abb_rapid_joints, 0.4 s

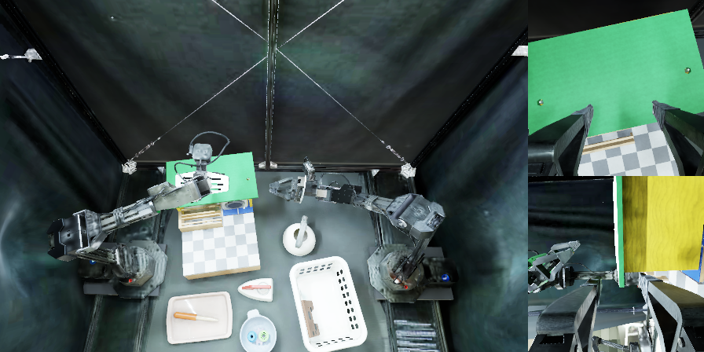R joints -45 13 35 136 57 -62, 246 -15 213, 13 99 -1, 0 -1 -100, 36. L joints 21 -10 3 32 84 -69, 224 190 313, 57 -1 -82, -2 -100 0, 59. Camera -218 11 1244, 44 0 -90, 2 -100 0
T_ROB_R: MoveAbsJ [-44.6,13.1,34.7,135.5,57.0,-61.9], vmax, fine, tool0;
T_ROB_R: g_MoveTo 36.3;
T_ROB_L: MoveAbsJ [20.9,-10.0,3.0,32.3,83.7,-68.8], vmax, fine, tool0;
T_ROB_L: g_MoveTo 59.2;

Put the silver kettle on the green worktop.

T_ROB_R: MoveAbsJ [-46.0,10.7,35.9,133.9,57.4,-60.5], vmax, fine, tool0;
T_ROB_L: g_MoveTo 59.9;
